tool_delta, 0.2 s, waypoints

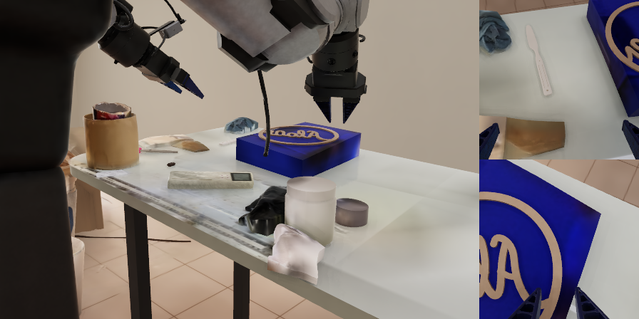R 216 178 985, 19 79 59, 95 -1 -30, 29. L -118 134 1072, 67 57 47, 57 0 -82, 103. Camera 283, 0 27 96, 100 -1 0

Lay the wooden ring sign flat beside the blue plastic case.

R502500499500500500499
